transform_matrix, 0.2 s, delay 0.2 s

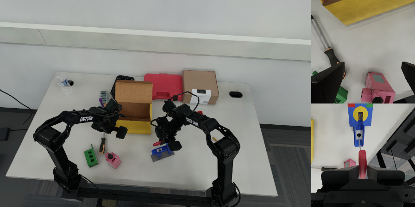R 231 -56 221, -32 41 -85, -88 -45 11, 14. L 276 210 168, 9 -12 -99, -27 -96 9, 73. Camera -138 -41 1136, 55 3 -84, 9 -100 2
right matrix: 0.344 -0.884 -0.316 0.231 -0.789 -0.455 0.413 -0.056 -0.509 0.107 -0.854 0.221; gripper: 0.014
left matrix: 0.958 -0.271 0.094 0.276 -0.259 -0.958 -0.120 0.210 0.123 0.090 -0.988 0.168; gripper: 0.073

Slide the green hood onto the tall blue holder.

right matrix: 0.345 -0.883 -0.318 0.231 -0.789 -0.456 0.412 -0.056 -0.509 0.109 -0.854 0.221; gripper: 0.000
left matrix: 0.997 -0.015 -0.082 0.270 -0.022 -0.996 -0.087 0.271 -0.080 0.088 -0.993 0.169; gripper: 0.076
